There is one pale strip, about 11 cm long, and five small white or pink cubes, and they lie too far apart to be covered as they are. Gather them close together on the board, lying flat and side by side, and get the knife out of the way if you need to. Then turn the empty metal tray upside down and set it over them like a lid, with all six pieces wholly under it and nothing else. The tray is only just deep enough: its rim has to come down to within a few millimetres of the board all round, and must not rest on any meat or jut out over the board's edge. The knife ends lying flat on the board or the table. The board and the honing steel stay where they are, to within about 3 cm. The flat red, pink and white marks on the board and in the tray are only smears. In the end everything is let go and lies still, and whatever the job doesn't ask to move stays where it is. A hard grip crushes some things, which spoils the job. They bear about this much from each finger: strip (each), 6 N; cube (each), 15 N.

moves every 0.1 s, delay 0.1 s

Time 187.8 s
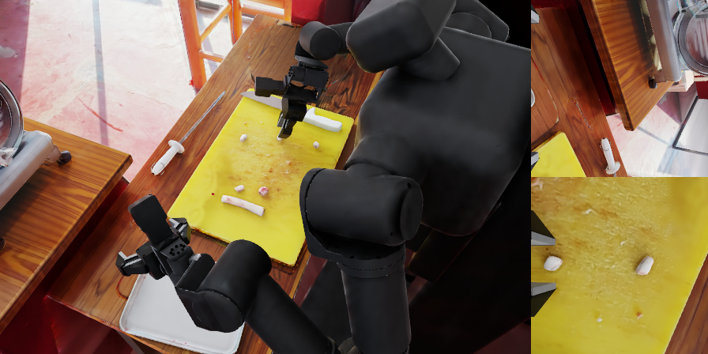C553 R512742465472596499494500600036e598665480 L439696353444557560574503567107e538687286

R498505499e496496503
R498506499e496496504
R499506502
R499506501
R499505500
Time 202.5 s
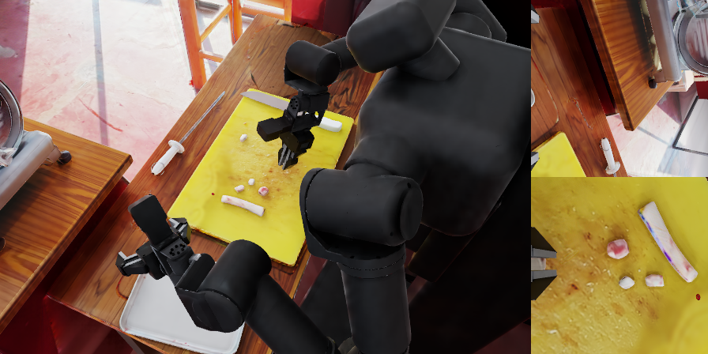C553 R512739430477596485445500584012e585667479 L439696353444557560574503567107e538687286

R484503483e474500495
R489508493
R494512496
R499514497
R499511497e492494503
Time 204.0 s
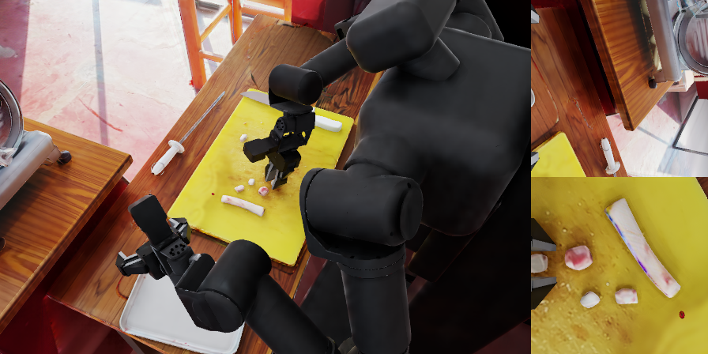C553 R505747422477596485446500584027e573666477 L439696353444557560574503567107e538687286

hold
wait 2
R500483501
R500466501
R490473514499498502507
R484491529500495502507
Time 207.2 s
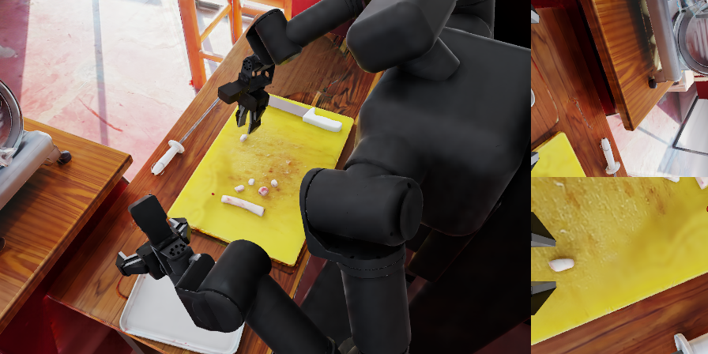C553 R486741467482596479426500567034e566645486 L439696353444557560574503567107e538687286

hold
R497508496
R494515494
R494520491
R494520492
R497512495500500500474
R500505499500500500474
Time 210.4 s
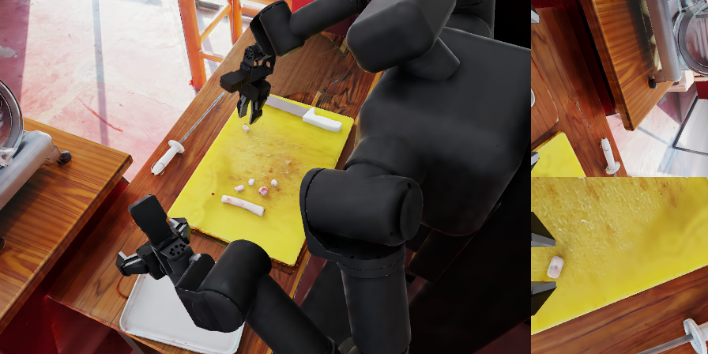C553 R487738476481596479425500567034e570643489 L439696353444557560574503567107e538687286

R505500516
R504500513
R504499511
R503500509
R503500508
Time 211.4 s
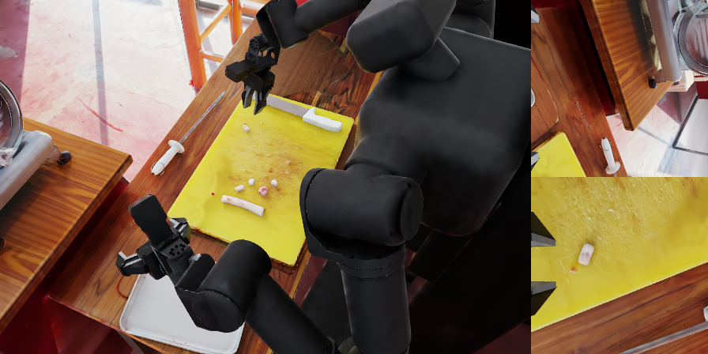C553 R490738484481596479426500567034e573642490 L439696353444557560574503567107e538687286

R501500503e503504499
hold
hold
hold
R497503493500507500512
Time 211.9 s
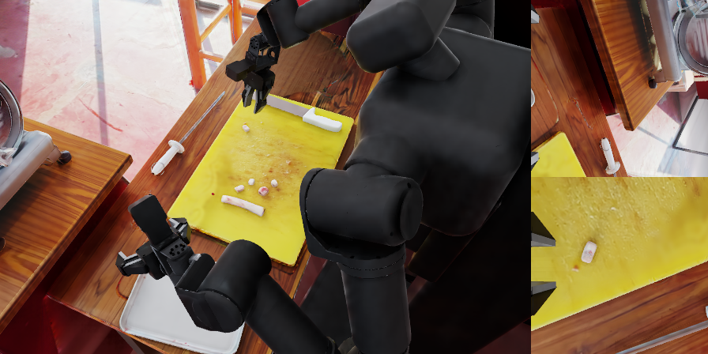C553 R490738485481596479426500567034e573643489 L439696353444557560574503567107e538687286

R495506486500513500512
R493507479500515500509
R493507479500515500500
R492508480499515500500
R492509482499515500500
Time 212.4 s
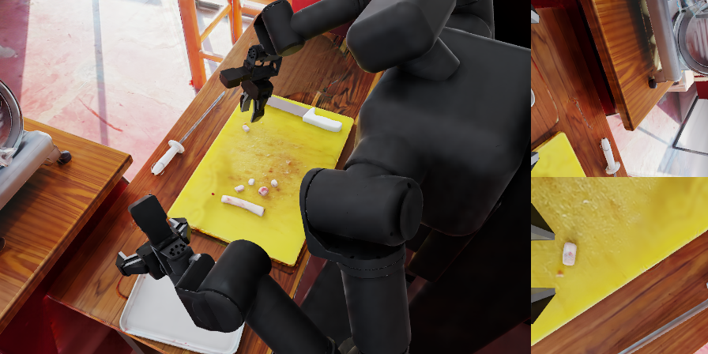C553 R487741478477596485444499583046e572647488 L439696353444557560574503567107e538687286

R492517487499509500500
R493523492
R497519496
R500509498501500500473
R500502500501500500473
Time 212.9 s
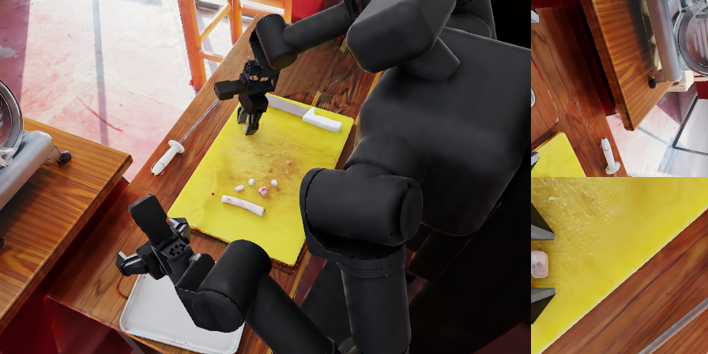C553 R484748473476596487453500588043e568653484 L439696353444557560574503567107e538687286

R500501500500500500481
R500501500500500500495e502505498
hold
hold
hold
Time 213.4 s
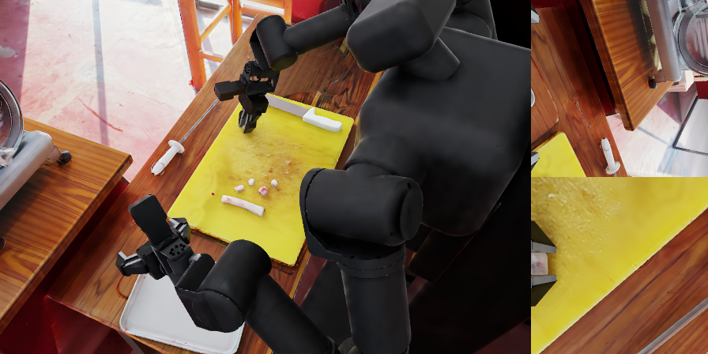C553 R484748474475596488453499588021e569654484 L439696353444557560574503567107e538687286

R500482499
R500464499
R496470502
R496487503
hold
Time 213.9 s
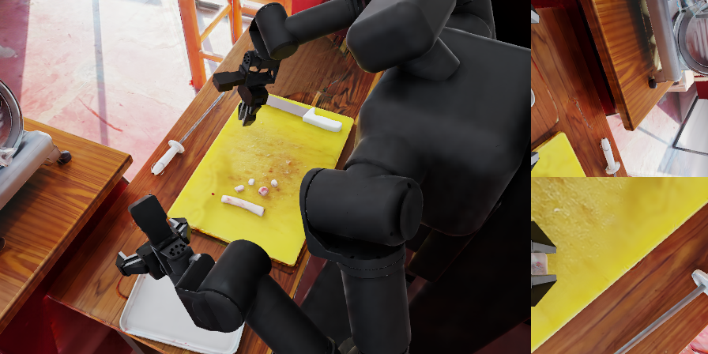C553 R484739473476596487453500588021e570650485 L439696353444557560574503567107e538687286

R500499502
hold
hold
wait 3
R499500485
R497500470
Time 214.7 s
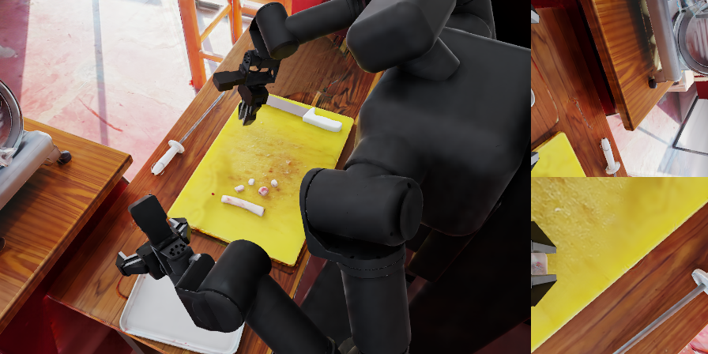C553 R485739473476596488454499589021e569651485 L439696353444557560574503567107e538687286

R496500463
R496499464
R496499464
R496499463
R496500464
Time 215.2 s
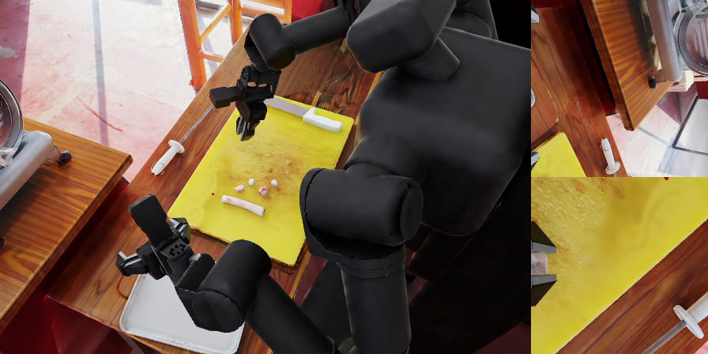C553 R483739456476596488454499589021e566656481 L439696353444557560574503567107e538687286

R496500463
R496499464
R497502465
R497504468
R498505470
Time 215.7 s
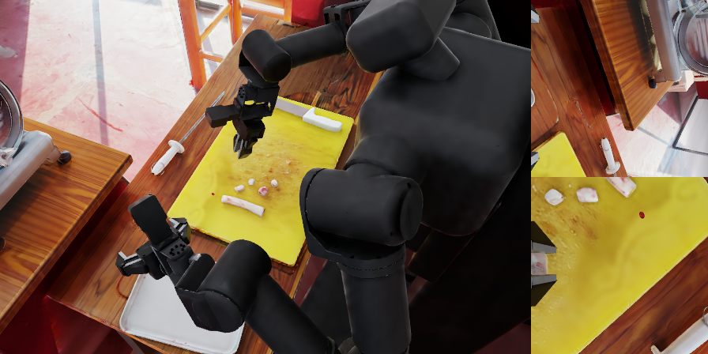C553 R482740438475596488453499588021e561663475 L439696353444557560574503567107e538687286

R498503479
R499508488e494499498
R499511495e496496501
R500512500
R500510499
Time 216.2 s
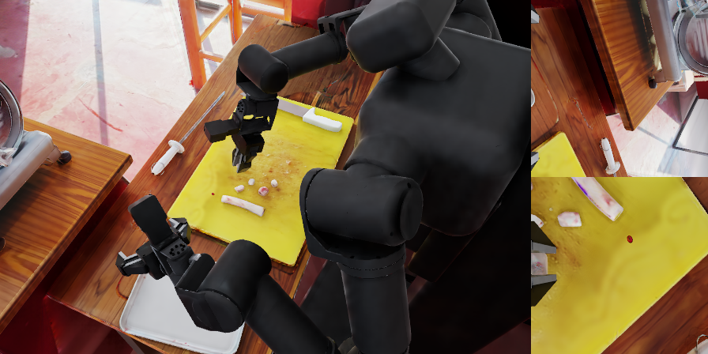C553 R482744432475596488453499588021e559665471 L439696353444557560574503567107e538687286

R500508497
R500508498
R500507498e497496502
R501507498e497496502
R500506501
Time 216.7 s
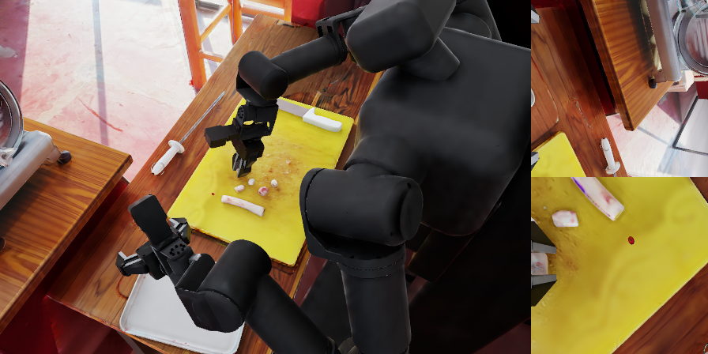C553 R482747431476596487453500588021e558665471 L439696353444557560574503567107e538687286

R499503501500500500517
R499501500500500500517
R499500500500500500512
hold
hold
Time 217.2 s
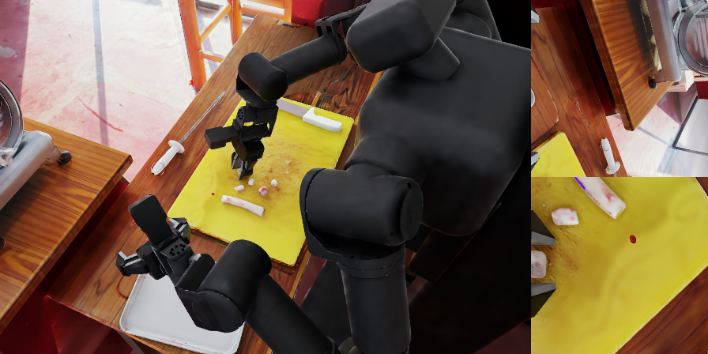C553 R482748431476596487453500588037e558665471 L439696353444557560574503567107e537687286

hold
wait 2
R500485500 L505509503496496496460
R500470500 L510518506491491493460
R496471501 L510512510493494495460
R507484512500503502500 L509509511495496495460
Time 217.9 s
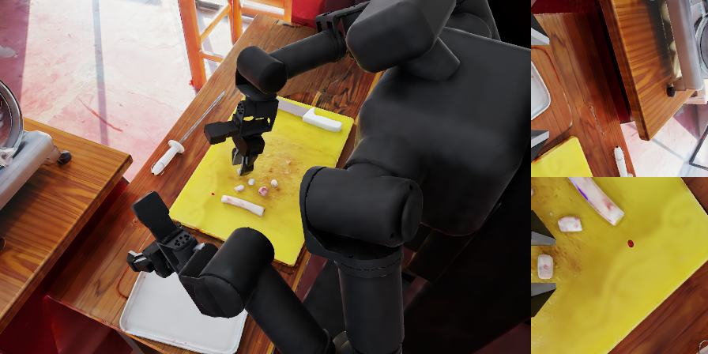C553 R481740431476596487453500588037e560663473 L442702354444566550569504572067e534689290

R521493522500505502500 L509514507493493494461
R526496527500506502500e533492521 L510514509495494496473
R514497514500504501500e518491514 L507508506496496495488e472489482
R515497517500504501500 L505509501493494493500e461488482
R520495521500505502500 L504511499490491492500e457489487
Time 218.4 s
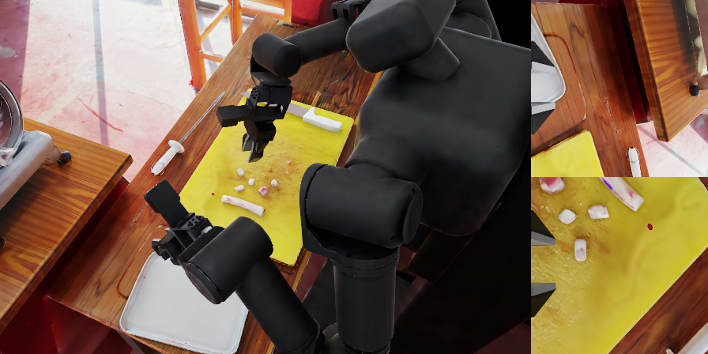C553 R489738439473595488460500592037e569660480 L446708357445573541564505577029e529690292

R526495527500506502500 L508514500489490491500e462495499
R525494524499506502500 L510516501488488490500e466496503
R526494525499507502500 L512519502488488489500e468494501
R525495525500507502500 L514522503488488488500e470492497
R525495525500506502500 L515525503487489488500e470489494
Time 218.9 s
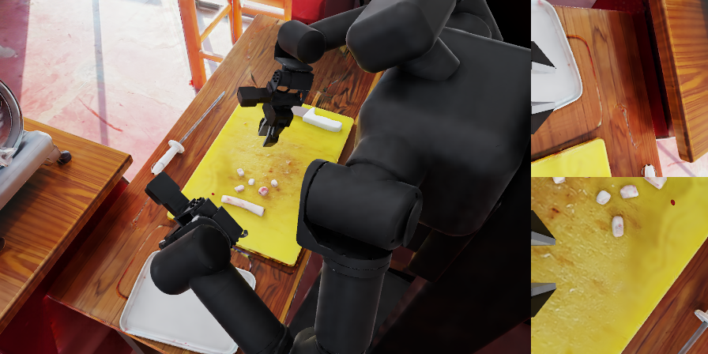C553 R501735452468594491470499595037e585655486 L449713359448582523553509584028e516687290

R526495526500506502500 L514524505489492490500
R526495526500506502500 L512520507491494493500
R526495525500506501500 L511518504490494494500e436447477
R526495525500507501500 L512519503490494493500e434446492
R525495525500507502500 L510518502490494494500
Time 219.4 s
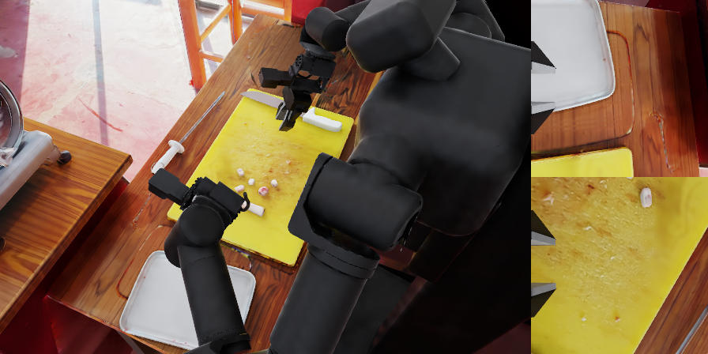C553 R513732465464593494481499598037e602647489 L455723362461592502540515590028e494672283

R526495525500506502500 L509517504490494494500
R527495526500506502500 L508516505491493494500
R526495525500506501500 L506515504491493495500
R527495525500506501500 L506515503491493495500
R526494524499506502500 L506515504491494495500
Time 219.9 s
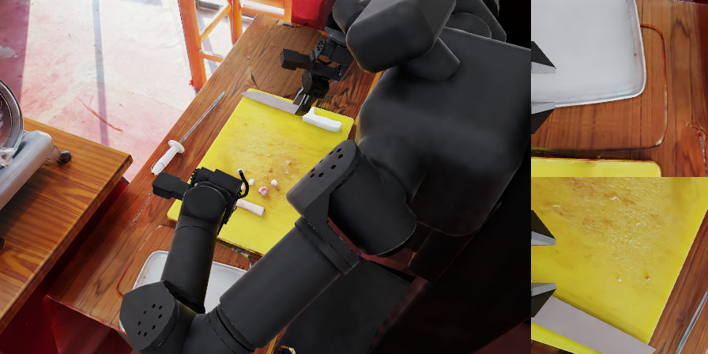C553 R525729479459591498494499600037e616635489 L461733364476595481529525592028e472656292

R525496523500506501500 L505514504492494495500
R517499514500504500500 L502508503495496497500
R514499511500503500500 L500509501497498499500
R514499511500503501500 L500512499498498499500e494496511
R514499512 L502513499498498499500e494494512
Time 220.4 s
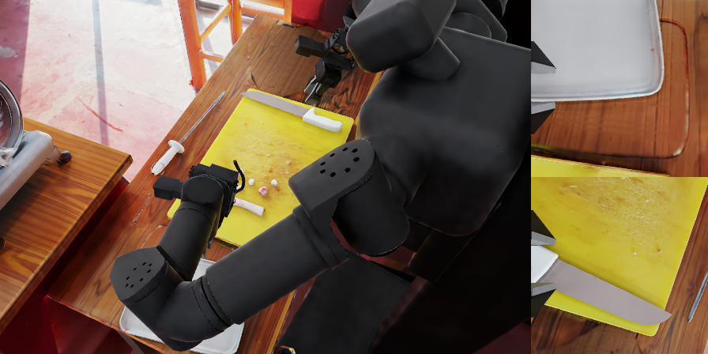C553 R533727488457590501501499600037e623626487 L463739365483595472525531592028e467654302

R512500510500502500500 L499510498498499500500
R509499508500503500500 L500508500498499499500
R508500506 L500506499
R507500505 L501505500e495493508
R506500505500501500500 L502506499e494491509
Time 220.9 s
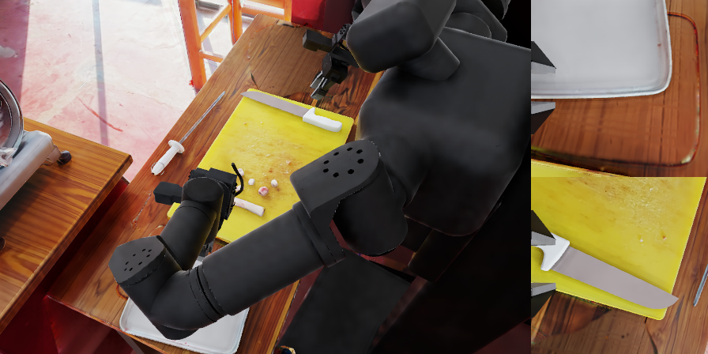C553 R537727491457590502504500600037e626623486 L463743365485594470523533591028e465653305

R506500505 L499504500499500500500
R506500505500501500500 L500504500
R505500504 L500504500499499499500
R504500503 L500503500e496494506
R502500501 Le496494505
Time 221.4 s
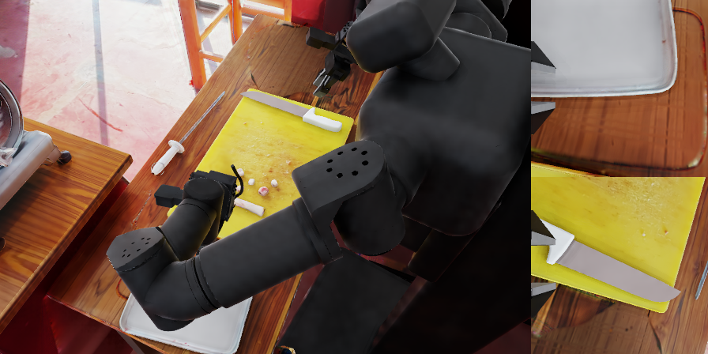C553 R539726493456590502505500600037e627621486 L464745365487594468523534591028e464651308

L498499500
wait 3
L499502500500499500500
L498504499500498500500
L497505499500498501500
L498505499e496494506
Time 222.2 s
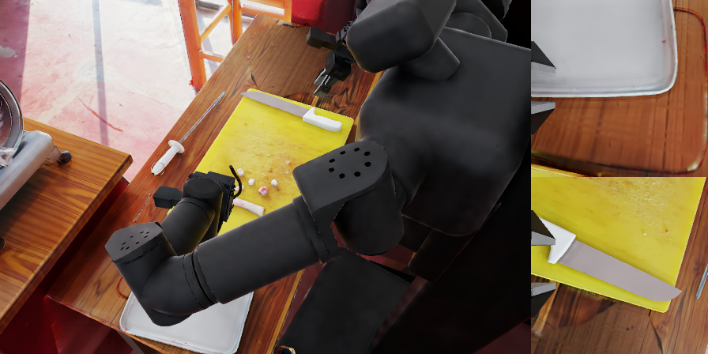C553 R539727494456590503505500600037e627621486 L463746365486594468521534592028e463650309

L499506499e495492508
L496505498
L497505497
L499506497
L499506498
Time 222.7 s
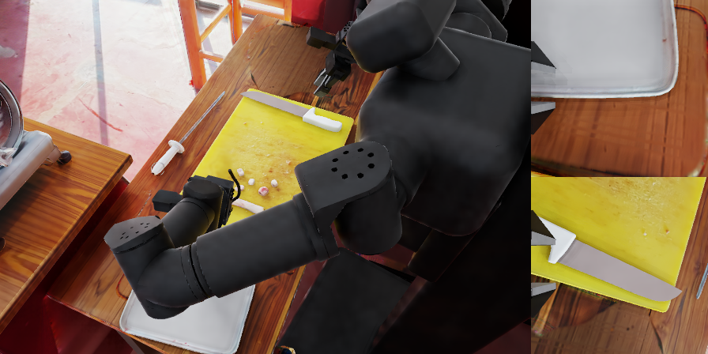C553 R539727494456590503505500600037e627621486 L462749364486594468520534592028e462648312

L500506498e497494507
L500505498e496492508
L498503498
L498504498
L499505499
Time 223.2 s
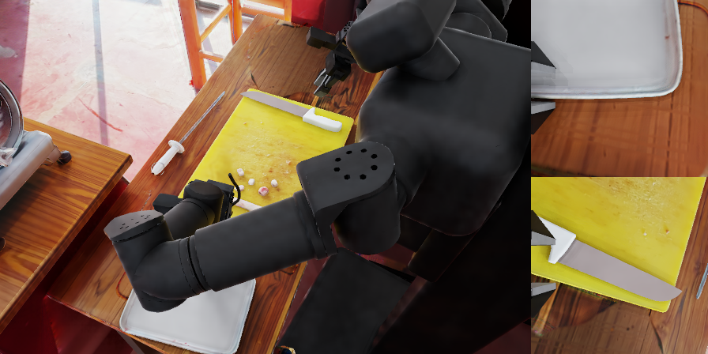C553 R539727494456590503505500600037e627621486 L462751363486594468521534592028e461647313

L499505498
L500500500
hold
L500500500
hold
L500499500500500500493
L500499500500500500493
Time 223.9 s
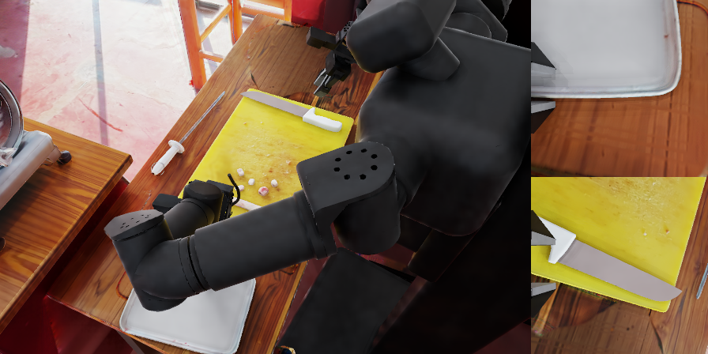C553 R539727494456590503505500600037e627621486 L462751363486594468521534592026e461647314

L500499499500500500475
L500499499500500500479
L500499500500500500489
L500500501500500500495
L500500501500500500495
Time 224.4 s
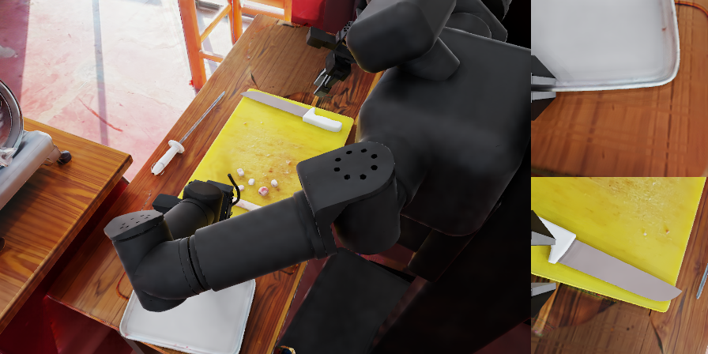C553 R539727494456590503505500600037e627621486 L462751363486594468521535591007e461646312

L500500501500500500495
L500482499508500498495
L499463498515499496495
L496453494518499496495
L496453493518500496495
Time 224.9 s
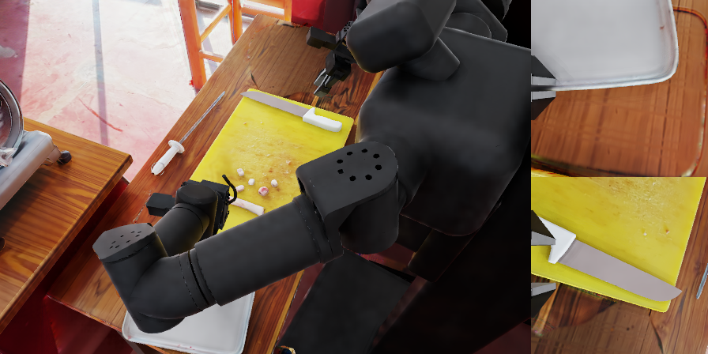C553 R539727494456590503505500600037e627621486 L462742362490598481521521595006e463641302

L497453493518500496496
L497452494518499496496
L498454498518499496496
L498456501519500497497
L499456505519500497497
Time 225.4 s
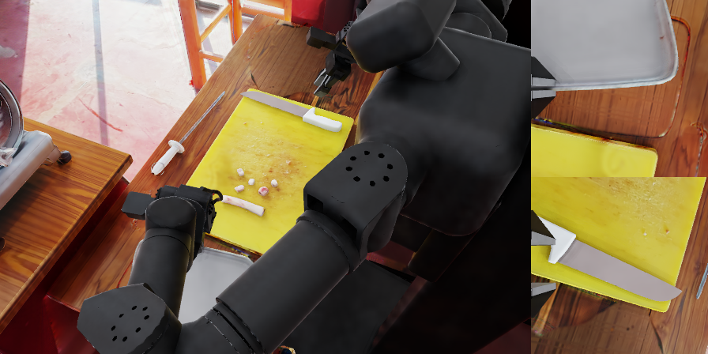C553 R539727494456590503505500600037e627621486 L462719360498599513522488597005e474630276

L499456507518499497497
L499455508518500497498
L500456508518500496498
L498473504510499498498
L497491501503499500498
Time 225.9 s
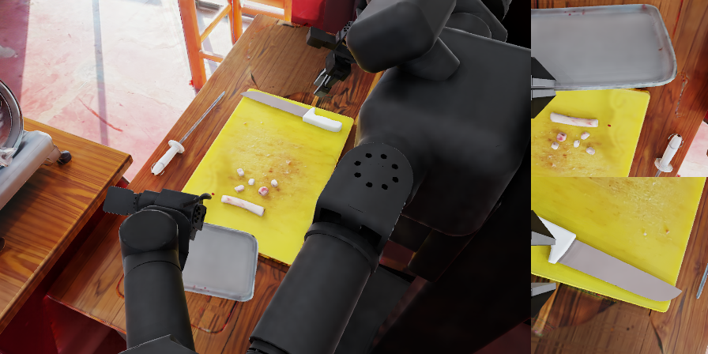C553 R539727494456590503505500600037e627621486 L463699364504590543519457588004e486627264

hold
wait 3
L507496513505502499498
L514493526511504497498
L518493530511505496498
L518495528511504496498
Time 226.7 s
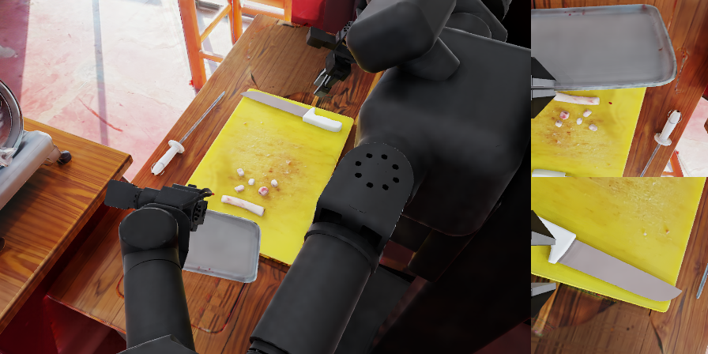C553 R539727494456590503505500600037e627621486 L466695372508584554521446581004e485627265

L519494531512504495498
L519494529511505495498
L519494529511505496498
L518494530511504496498
L518495529511504496498
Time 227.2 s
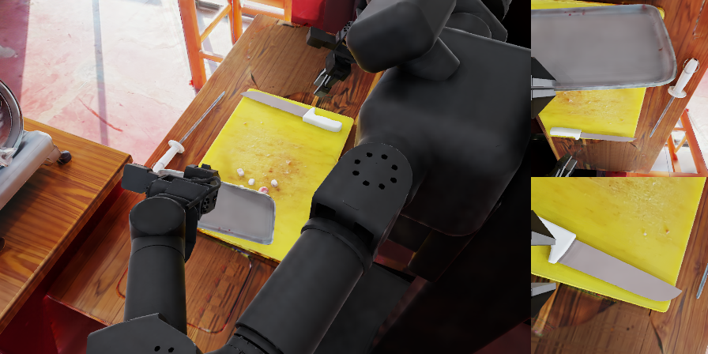C553 R539727494456590503505500600037e627621486 L473692386517571569522429567004e480627269

L519495529512505496498
L520496530513505495498
L517497527510504495498
L516501527510503495498
L516502531512502495498e488518520
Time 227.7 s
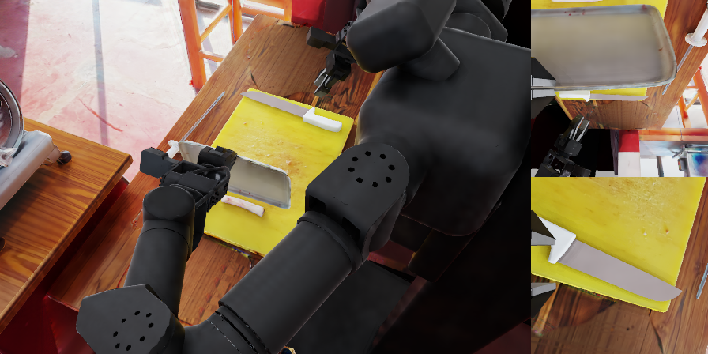C553 R539727494456590503505500600037e627621486 L482688403527551582520414547004e472631279

L518505529511502495498e489521520
L517510529512501494498
L515515529513500493498
L513516523509500494498
L510523515505501496498
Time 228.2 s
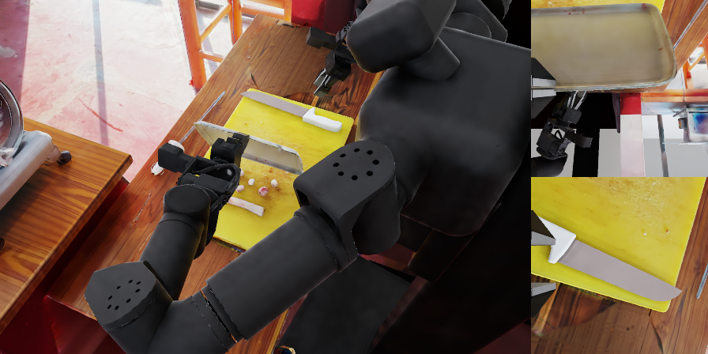C553 R539727494456590503505500600037e627621486 L488693417531530590512405527004e467640289

L507528512505501498498
L501531498503500498514
L496528485501500498513e507513495
L491528477500500499523e508508489
L489528475500499499516
